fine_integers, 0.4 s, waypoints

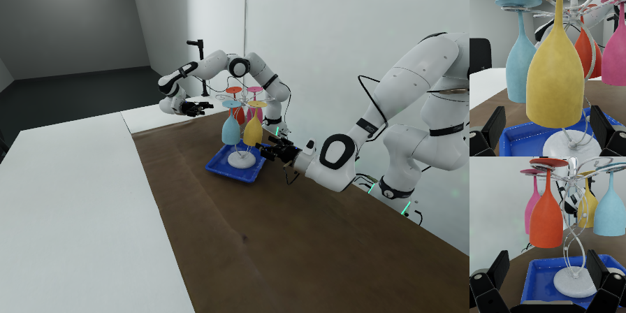R 529 -352 216, -52 84 11, 84 53 -7, 87. L 481 47 205, 25 -97 6, -96 -25 -7, 88. Camera 936 569 616, -43 -69 -58, -85 53 -1
52911,-35199,21567,-7758,-12880,-7692,8696,48095,4653,20492,13226,-10941,14735,8753

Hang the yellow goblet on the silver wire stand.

52903,-35193,21577,-7758,-12880,-7703,8760,45671,10705,21891,13129,-11113,14514,8760
